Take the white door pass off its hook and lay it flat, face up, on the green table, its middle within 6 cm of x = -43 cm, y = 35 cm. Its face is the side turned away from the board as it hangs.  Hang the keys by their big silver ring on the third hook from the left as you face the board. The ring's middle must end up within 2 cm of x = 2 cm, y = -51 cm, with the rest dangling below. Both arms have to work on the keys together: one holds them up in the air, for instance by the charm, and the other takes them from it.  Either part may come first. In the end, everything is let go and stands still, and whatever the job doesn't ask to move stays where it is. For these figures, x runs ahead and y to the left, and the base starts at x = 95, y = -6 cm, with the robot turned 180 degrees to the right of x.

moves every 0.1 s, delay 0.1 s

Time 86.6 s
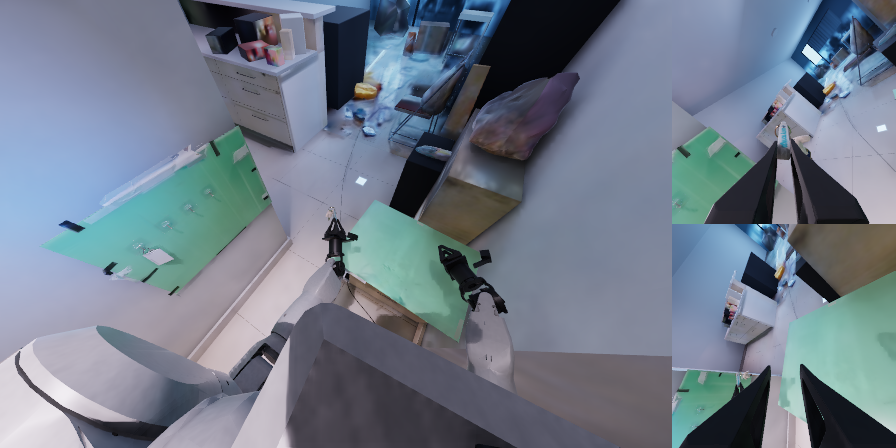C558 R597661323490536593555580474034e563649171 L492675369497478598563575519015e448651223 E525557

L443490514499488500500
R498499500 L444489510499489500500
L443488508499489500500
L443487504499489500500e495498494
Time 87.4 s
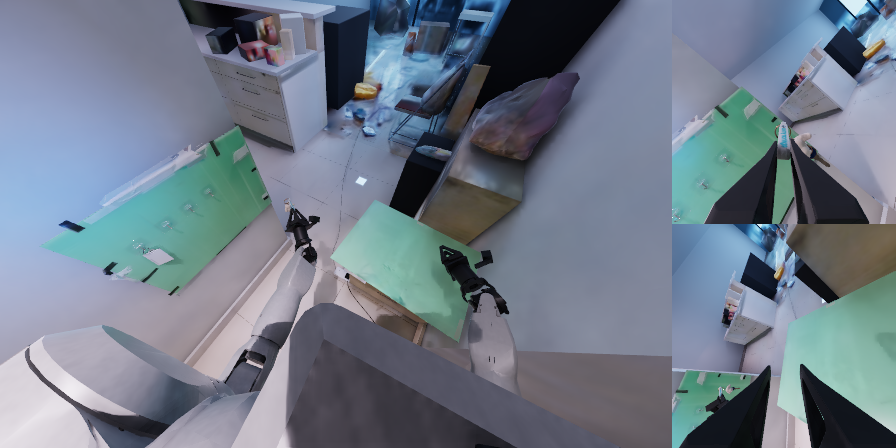C558 R597661323491536593555580474034e566649170 L446666373465481592555576536015e444650220 E525557

R499499501 L446486483498489499500
L447486480498489500500
L449487478498490499500
L449488477498490499500
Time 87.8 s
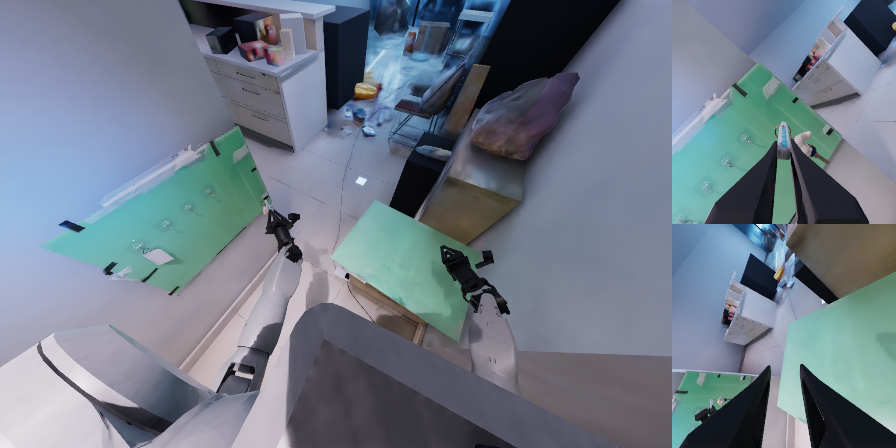C558 R597661323491536593555580474034e566649170 L426661368453483586550576542015e441649215 E525557

L447487476498489500500
L448487477497489500500
L448487478497488500500
L447490481496488501500
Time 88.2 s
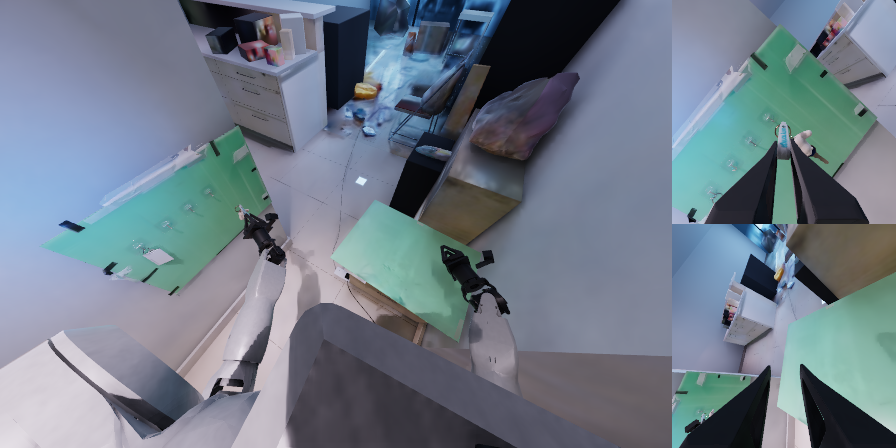C558 R597661323491536593555580474034e566649170 L401655358438487577542577548015e438647209 E525557

L446492483496488501500
L453493487496491500500
L460494489496492500500
Re505498498 L473494494497495501500
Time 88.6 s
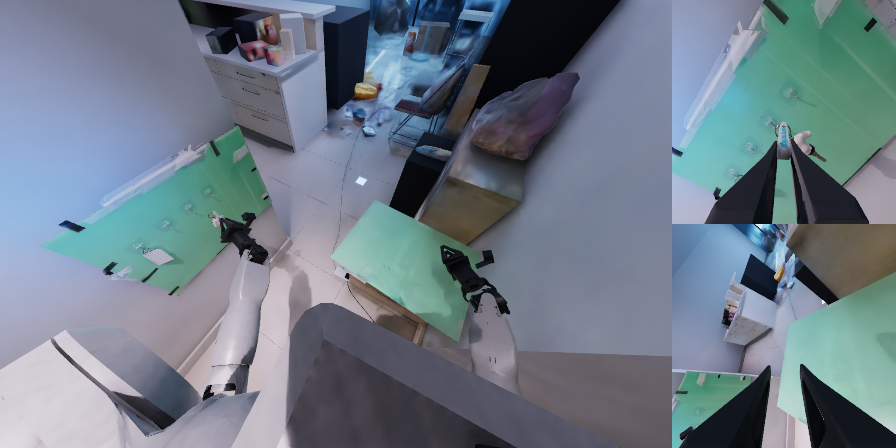C558 R597661323491536593555580474034e566649170 L382654352427491567534580549015e437647208 E525557

Re505498498 L481495497499496501500
L490496500
L496498501e493497500
Le492497499
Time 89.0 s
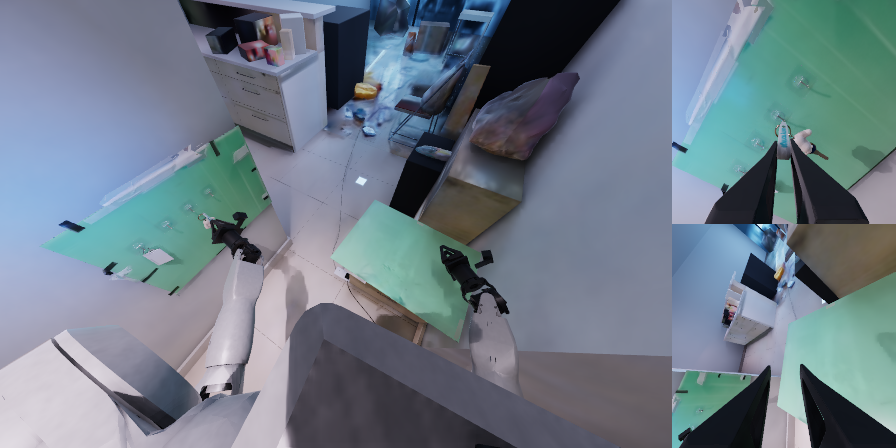C558 R597661323490536593555580474034e567649170 L377653350424491564532581549015e435647208 E525557

L499497502
L499498501
hold
hold
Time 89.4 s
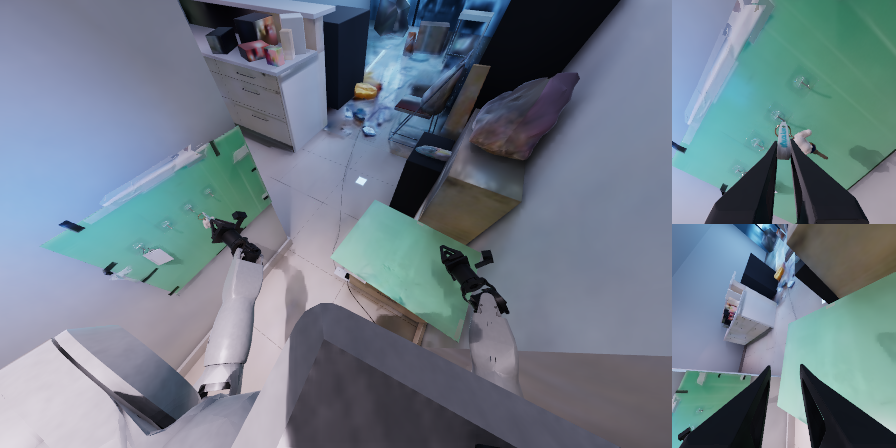C558 R597661323491536593555580474034e567649170 L377653351424491564532581550015e434647209 E525557

hold
hold
R500498500
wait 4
L492499504
L484500508
L480500511
L479497511
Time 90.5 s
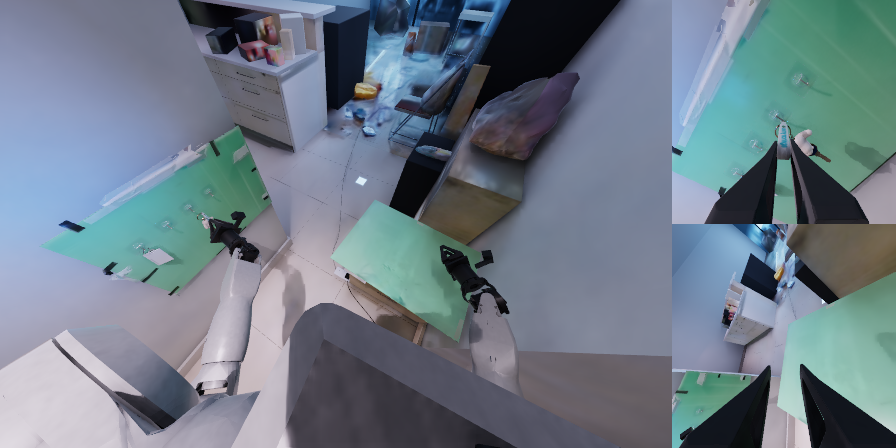C558 R597661323491536593555580474034e567649170 L372655352424491565532582548015e431647210 E525557

L486496511
L490497509
L491498507
L491498506
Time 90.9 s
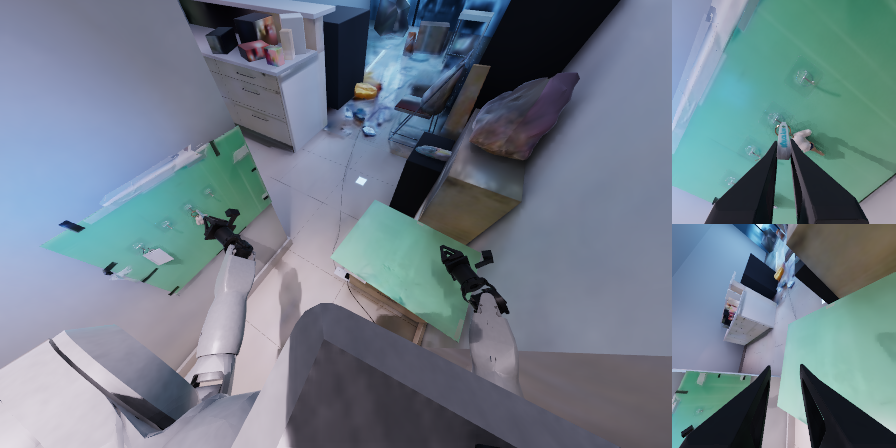C558 R597661323491536593555580474034e567649170 L368654355424491565531582548015e428647214 E525557

L491497506
L492496506
L495500505493501504500
L498505503486500508500
